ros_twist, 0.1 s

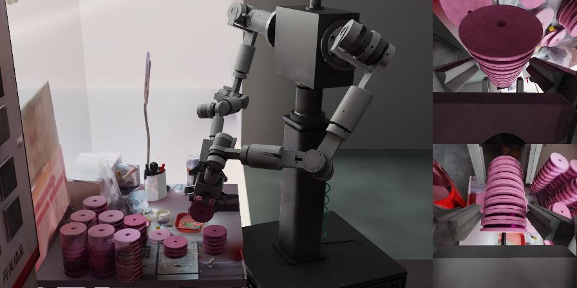R 385 33 196, 38 55 -75, 91 -37 19, 74. L 411 89 189, -11 -69 -72, 91 -36 20, 74. Camera 949 1670 1020, -33 -88 -34, -94 35 0

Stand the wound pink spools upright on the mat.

right_twist: {linear: {x: 0.012, y: 0.015, z: -0.001}, angular: {x: 0.00, y: 0.00, z: 0.00}}
right_gripper: {position: 0.066}
left_twist: {linear: {x: 0.008, y: 0.013, z: -0.006}, angular: {x: 0.00, y: 0.00, z: 0.00}}
left_gripper: {position: 0.069}
